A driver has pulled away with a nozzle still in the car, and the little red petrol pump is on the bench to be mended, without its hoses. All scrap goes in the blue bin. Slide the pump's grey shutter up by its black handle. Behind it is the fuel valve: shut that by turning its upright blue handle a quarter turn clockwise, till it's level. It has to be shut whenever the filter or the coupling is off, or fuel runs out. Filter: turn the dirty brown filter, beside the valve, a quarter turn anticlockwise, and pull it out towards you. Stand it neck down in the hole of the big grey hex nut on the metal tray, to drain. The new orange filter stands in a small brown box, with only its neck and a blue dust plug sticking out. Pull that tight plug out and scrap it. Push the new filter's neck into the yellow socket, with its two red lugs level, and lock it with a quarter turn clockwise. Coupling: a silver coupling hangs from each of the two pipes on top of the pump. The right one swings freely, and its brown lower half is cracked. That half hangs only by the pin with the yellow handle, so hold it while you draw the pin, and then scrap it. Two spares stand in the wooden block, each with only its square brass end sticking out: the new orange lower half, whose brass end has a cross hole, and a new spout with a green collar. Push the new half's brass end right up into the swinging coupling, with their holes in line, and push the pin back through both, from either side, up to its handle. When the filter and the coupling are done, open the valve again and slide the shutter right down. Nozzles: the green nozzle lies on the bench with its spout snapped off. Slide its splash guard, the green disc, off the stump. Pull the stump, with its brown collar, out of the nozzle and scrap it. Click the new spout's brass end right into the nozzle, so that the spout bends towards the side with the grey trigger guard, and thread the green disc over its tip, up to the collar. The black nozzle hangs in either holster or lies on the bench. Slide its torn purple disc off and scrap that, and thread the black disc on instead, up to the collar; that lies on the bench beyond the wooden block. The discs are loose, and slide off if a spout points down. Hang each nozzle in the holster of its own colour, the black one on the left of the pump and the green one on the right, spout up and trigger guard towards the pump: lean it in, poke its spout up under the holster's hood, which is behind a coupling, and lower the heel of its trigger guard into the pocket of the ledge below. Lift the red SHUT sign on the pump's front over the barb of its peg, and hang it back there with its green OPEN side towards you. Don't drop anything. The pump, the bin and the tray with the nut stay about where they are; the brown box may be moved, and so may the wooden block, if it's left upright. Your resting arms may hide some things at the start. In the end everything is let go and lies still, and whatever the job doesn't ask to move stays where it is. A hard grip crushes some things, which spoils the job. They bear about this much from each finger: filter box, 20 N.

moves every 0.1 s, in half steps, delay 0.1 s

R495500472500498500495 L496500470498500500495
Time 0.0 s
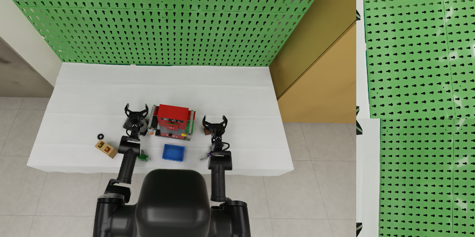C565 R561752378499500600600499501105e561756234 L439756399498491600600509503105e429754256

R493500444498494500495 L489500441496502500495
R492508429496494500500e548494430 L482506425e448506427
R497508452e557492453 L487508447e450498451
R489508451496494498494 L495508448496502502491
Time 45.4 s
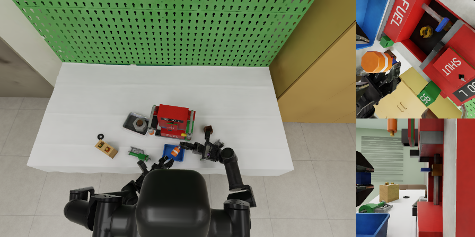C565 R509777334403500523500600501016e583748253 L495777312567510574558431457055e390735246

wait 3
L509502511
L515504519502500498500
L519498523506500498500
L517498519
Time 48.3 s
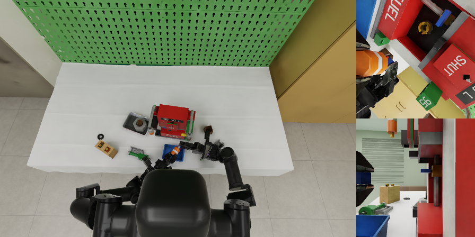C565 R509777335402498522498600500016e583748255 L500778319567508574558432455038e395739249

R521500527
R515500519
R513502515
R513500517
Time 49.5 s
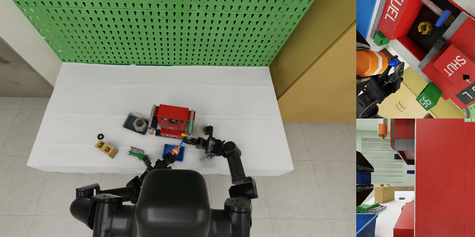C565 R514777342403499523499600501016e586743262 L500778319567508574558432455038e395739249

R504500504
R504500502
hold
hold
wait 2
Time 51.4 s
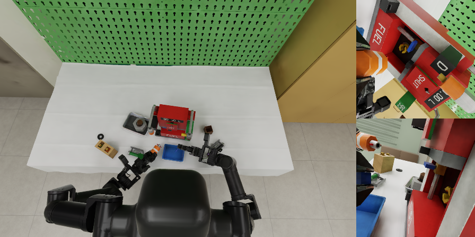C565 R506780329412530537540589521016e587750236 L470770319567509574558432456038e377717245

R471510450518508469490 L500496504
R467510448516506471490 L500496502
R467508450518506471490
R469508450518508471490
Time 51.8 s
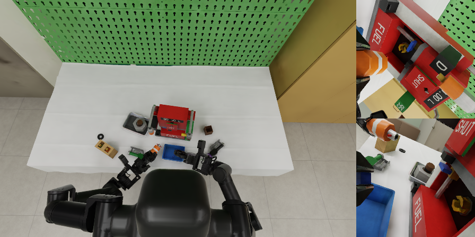C565 R501782321424545548562573530016e585750224 L470770319567508574558432455038e377717245

R466506462518508471490
R465506474518506471490
R466504502518506471490
R467504522518506471490
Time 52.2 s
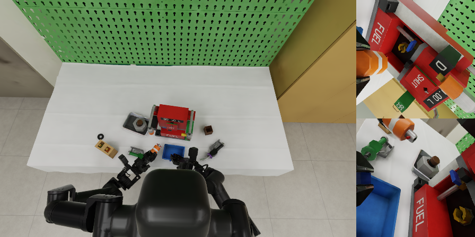C565 R496784317439554558579552533016e580751219 L470769319567508574558432455038e377717245

R468502546518508471490
R469508558518508471490
R478502539511502485490e484510545
R485508521506500492490e500502534
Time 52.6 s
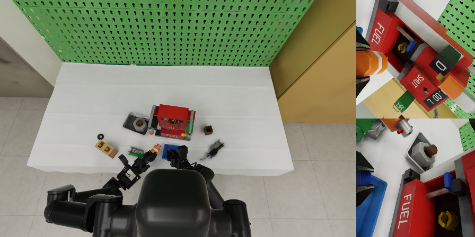C565 R490785326452557567588533534016e574754226 L470769319567508574558432455038e377717245

R493522522507502490490
R493536514504500492490
R496534508
R498530502
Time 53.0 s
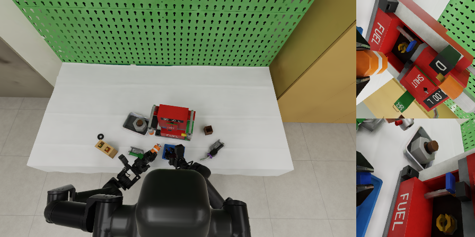C565 R490791329456557569590528534016e574754230 L470769319567508574558432456038e377717245

R498524502
R498520500e509498513
R498516500e511498515
R500516500
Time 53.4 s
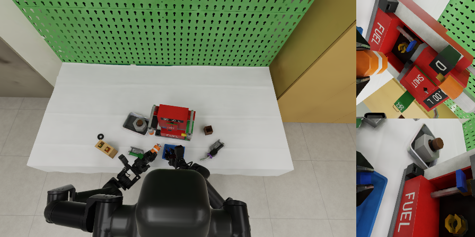C565 R490795329456557569590528534016e574754230 L470769319567508574558432456038e377717245

R498516500
R498516500
R500514500
R498506500
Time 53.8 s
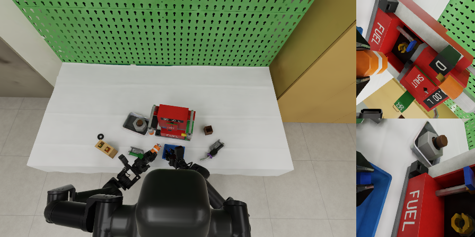C565 R490799329456557569590528534016e575754231 L470769319567508574558432456038e377717245

Re505498510
R498500500500500500514e505498510
R500500502500500498513
R500500502500500498511
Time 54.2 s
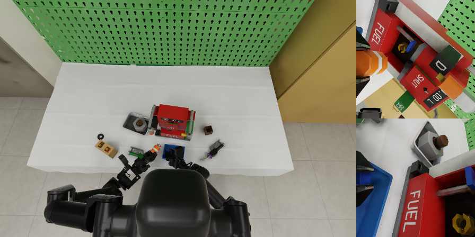C565 R490799329456557569590528534025e576754232 L470769319567508574558432455038e377717245

hold
hold
hold
hold
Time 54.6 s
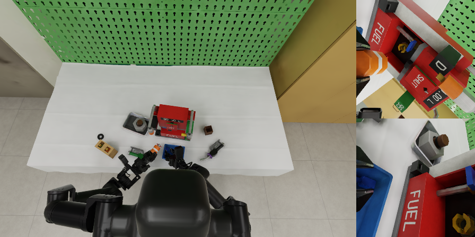C565 R490799329456558569590527534028e576754232 L470769319567508574558432455038e377717245

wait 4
R502470498
R502440496
R504430500
R514448495506500500500 L523510517500488500490
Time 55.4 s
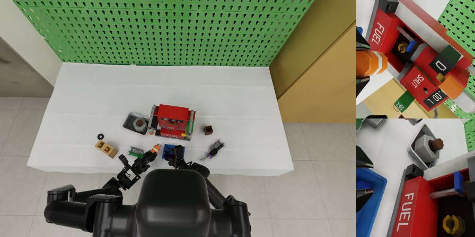C565 R490790328456558569590527534028e577753232 L470769319567508574558432455038e378719245

R523460489508500500500 L544522536498478498490
R527470483506498498500 L558522537496478494490
R537472474512496499500 L556522539498478496490
R550474467516496499500 L558520543498476498490
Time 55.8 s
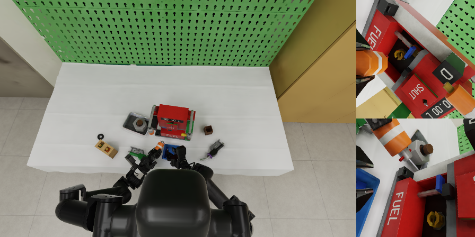C565 R495781326455552573589525537028e584751229 L478774327553510584564431467038e387731247

R552482459514496499500 L556520543498476498490
R552480459514496499508 L556518541498478496490
R556478457516496497508 L556522541498478496490
R556478457516496497505 L556520543498478496490
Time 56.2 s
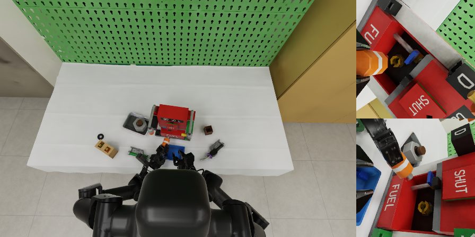C565 R506776319454543578589519542034e597743221 L489779335538511592568429480038e402744249

R556478455516494499500 L550516541498480498490
R556478455516494499500 L542512538500484498490
R556480455516496497500 L536510538500486498490
R554480455516496497507 L528506548500490500490
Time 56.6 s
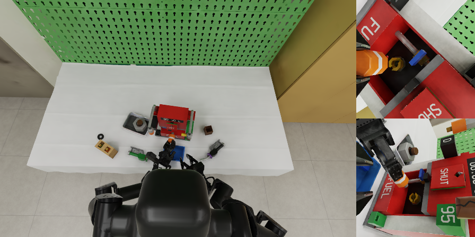C565 R517770311452532582588512547035e610731214 L497783343526512596569429490038e416751252

R554480455514494497507 L521498557
R550482459512494497500 L513498559
R532492472508496496500 L510496539e522504509
R525496475506496498500 L507498516e512504499
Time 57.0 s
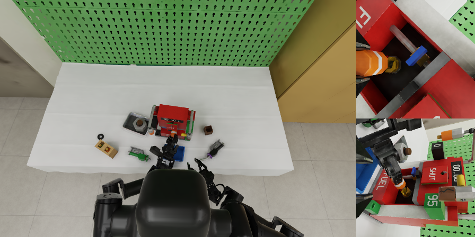C565 R526765304450525583586506550041e618719212 L499783353524512596569429491038e423752255

R527490477508498498500
R527494479506498498500 L504504498
R521494483504498498500 L504502498
R517496487504498498500 L504502498
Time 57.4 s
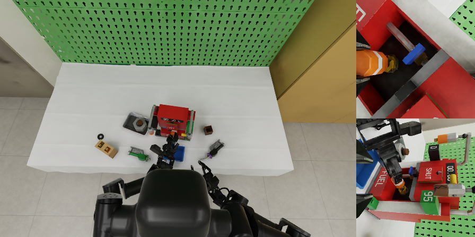C565 R531763301449521584586503552042e621713212 L499783353524512596569429491038e424753255

R513496489
R513498489504498498500
R513496491
R513498491502498498500
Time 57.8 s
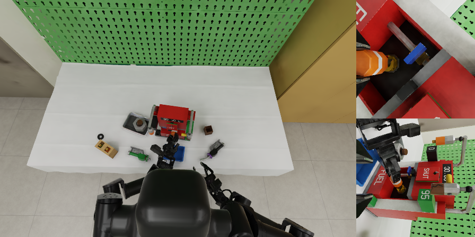C565 R534762299448518584585501552042e623710212 L500783353524512596569429491038e424753255

R513496491504498500500
R506498494e500494494
R502502496
hold
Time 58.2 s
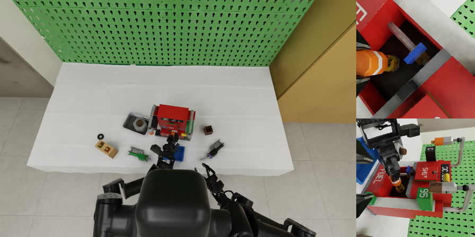C565 R535761298448517584585500553042e624709212 L500783353524512596569429491038e424753255

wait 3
L500500504
L501500510502500500490
L501498514
L499496514
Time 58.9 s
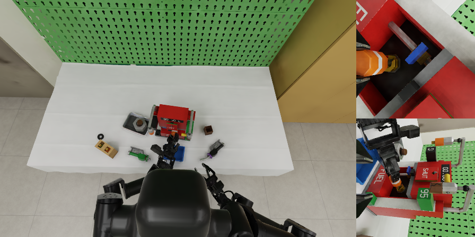C565 R535761298448517584585500553042e624709212 L500784354524511596570429491038e425753256

L499496514
L501498512
L501496514
L500500500
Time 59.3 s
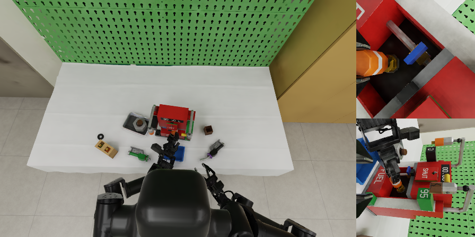C565 R535761298448517583585500553042e624709212 L501784355525511596570429491038e426753256

L500500500
hold
hold
hold
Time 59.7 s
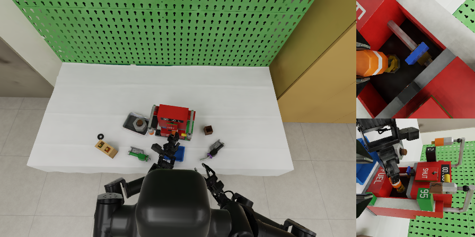C565 R535761298448517583585500553042e624709212 L501784355524511596570429491038e425753256

hold
L494492496
L489486489
L490492491
L496500496
hold
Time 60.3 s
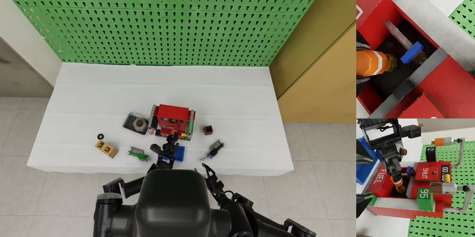C565 R535761298448517583585500553042e624709212 L499782354524511596569429491038e424753256

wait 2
L500502500
L502502504500502502490
L502502508
L499502510
L499500512
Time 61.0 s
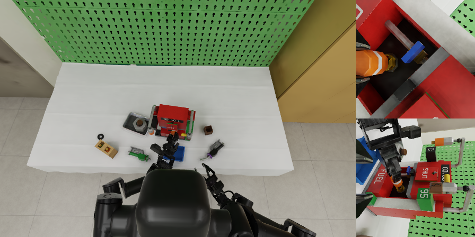C565 R535761298448517583585500553042e624709212 L500783355525511596570429490038e424752256

L501500512
L503498514
L503498516
L503496518
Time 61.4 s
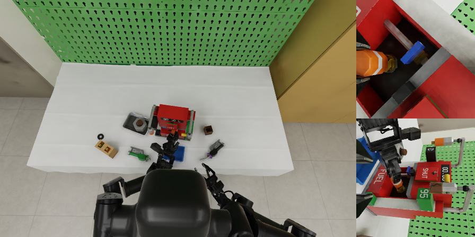C565 R535761298448517583585500553042e624709212 L500783357525511596570429490038e425752257

L501498518
L501498518
L501498518
L499496514
